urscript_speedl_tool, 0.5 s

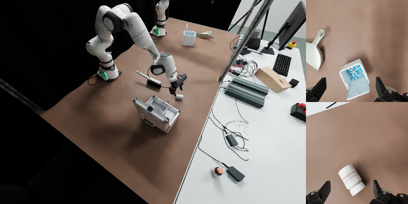R 227 795 680, 39 89 -21, -69 13 -72, 81. L 612 409 1547, 2 100 2, -52 3 -85, 90. Camera 870, 1 81 59, 100 -1 0

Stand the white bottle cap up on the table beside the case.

speedl(in_tool([-0.016, 0.009, 0.005, 0.23, 0.23, -0.62]), a=5) # right
rq_move(26) # right
speedl(in_tool([0.000, 0.000, 0.000, 0.00, 0.00, 0.00]), a=5) # left
rq_move(0) # left
